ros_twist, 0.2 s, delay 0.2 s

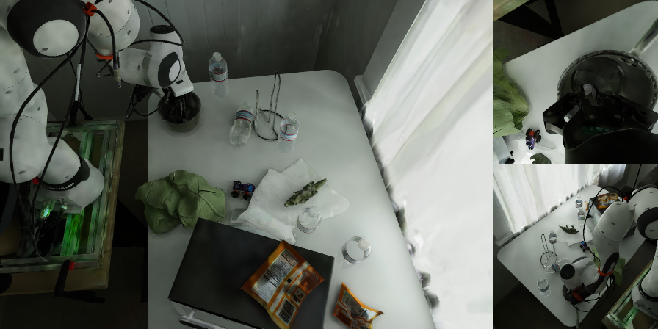R 305 252 40, -1 -19 -98, 26 95 -18, 25. Camera 486 -444 1005, 4 45 -89, 100 -7 1

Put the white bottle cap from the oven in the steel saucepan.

twist: {linear: {x: -0.001, y: -0.004, z: 0.004}, angular: {x: 0.00, y: 0.00, z: 0.00}}
gripper: {position: 0.000}
